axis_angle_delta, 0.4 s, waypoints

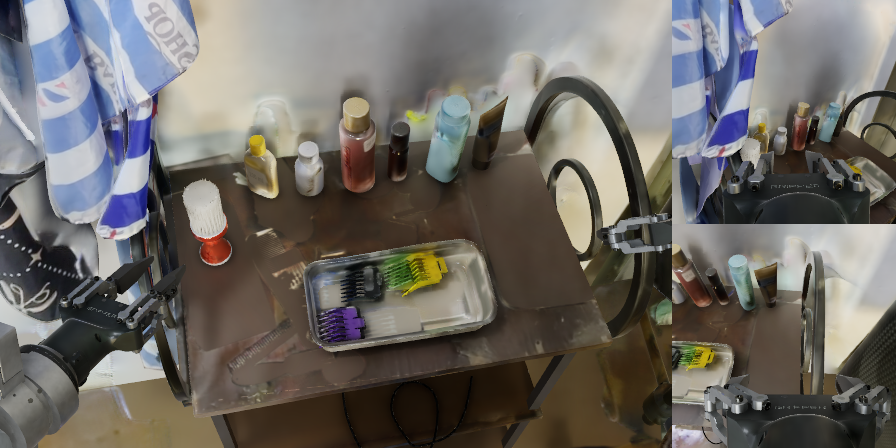R 429 -226 227, 57 8 -82, 13 -99 -1, 102. L 400 326 279, 79 -48 -37, -46 -87 15, 40. Camera -10 184 957, 55 -6 -84, -11 -99 0

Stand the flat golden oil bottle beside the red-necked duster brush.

left position: 9.8 -11.8 0.1; rotation: -0.97 0.00 -0.25 15.0; gripper: 3.9
